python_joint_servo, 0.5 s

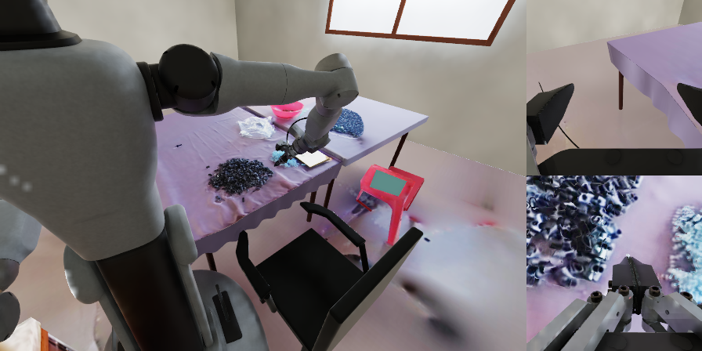R joints -102 8 24 65 61 14 -41, 334 -601 25, 54 33 -77, 52 -86 -1, 2. L joints 77 -80 -31 -116 -6 23 6, 537 216 194, 96 -14 -25, -15 -99 -1, 98. Camera -465 -146 670, 71 -34 -61, -44 -90 0
right.servo_j([-1.786, 0.144, 0.413, 1.141, 1.063, 0.250, -0.720])
right.gripper.move(0.002)
left.servo_j([1.336, -1.404, -0.541, -2.023, -0.100, 0.396, 0.113])
left.gripper.move(0.098)

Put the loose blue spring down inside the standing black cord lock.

right.servo_j([-1.782, 0.144, 0.416, 1.142, 1.063, 0.258, -0.722])
right.gripper.move(0.000)
